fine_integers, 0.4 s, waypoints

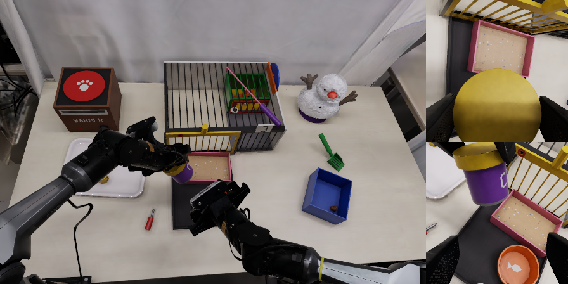R 216 -61 210, 68 31 -67, 56 -80 19, 79. L 306 31 206, 26 -43 -86, 10 -88 47, 70. Camera 3 3 867, 48 -11 -87, -3 -99 10
21622,-6103,21042,-26359,-9590,-12486,7919,30635,3080,20613,26404,2241,3192,6957

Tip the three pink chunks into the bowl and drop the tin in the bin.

21635,-6343,22441,-25237,-11194,-13406,8845,28515,181,21986,25352,1262,2787,5908
